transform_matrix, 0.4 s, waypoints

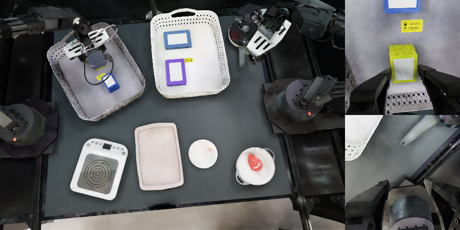R 140 -331 142, -1 0 -100, 63 -78 0, 52. L 246 232 46, -2 2 -100, -47 88 2, 40. Camera -232 -28 833, 28 -1 -96, -8 -100 -1
right matrix: 0.776 0.631 -0.011 0.140 0.631 -0.776 -0.003 -0.331 -0.011 -0.005 -1.000 0.142; gripper: 0.052
left matrix: -0.882 -0.471 -0.021 0.246 -0.471 0.882 0.016 0.232 0.011 0.024 -1.000 0.046; gripper: 0.040

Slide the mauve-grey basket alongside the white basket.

right matrix: 0.775 0.632 -0.011 0.140 0.632 -0.775 -0.003 -0.331 -0.010 -0.005 -1.000 0.142; gripper: 0.053
left matrix: -0.880 -0.475 -0.023 0.247 -0.476 0.880 0.013 0.231 0.014 0.022 -1.000 0.047; gripper: 0.053
